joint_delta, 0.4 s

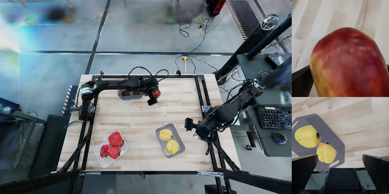R joints 35 68 61 -66 0 -37, -140 -266 179, -17 25 -95, -31 -93 -18, 78. L joints 14 119 96 -37 -4 1, 140 -38 128, 19 -48 -85, -96 -28 -5, 75. Camera -254 15 932, 42 0 -91, 0 -100 -1

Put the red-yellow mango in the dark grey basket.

R500500500500500500501 L667379403430629709460
